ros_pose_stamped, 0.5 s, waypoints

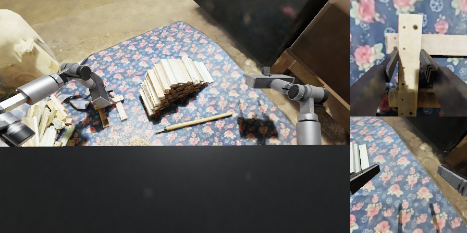R 653 -399 168, 73 -1 -68, -1 -100 1, 92. L 597 334 27, 10 -23 -97, -91 -41 0, 30. Base. Camera 145 -1 842, 40 -1 -92, -1 -100 0
right_pose: {position: {x: 0.6534, y: -0.3990, z: 0.1677}, orientation: {x: 0.918, y: -0.003, z: 0.398, w: 0.004}}
right_gripper: {position: 0.0920}
left_pose: {position: {x: 0.5972, y: 0.3338, z: 0.0275}, orientation: {x: 0.833, y: -0.538, z: 0.106, w: 0.068}}
left_gripper: {position: 0.0298}
base: {forward: 0.0000, left: 0.0000, turn_left: 0.000}

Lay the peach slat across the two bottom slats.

right_pose: {position: {x: 0.6533, y: -0.3987, z: 0.1674}, orientation: {x: 0.916, y: -0.003, z: 0.401, w: 0.005}}
left_pose: {position: {x: 0.5969, y: 0.3340, z: 0.0262}, orientation: {x: 0.836, y: -0.534, z: 0.108, w: 0.066}}
left_gripper: {position: 0.0434}
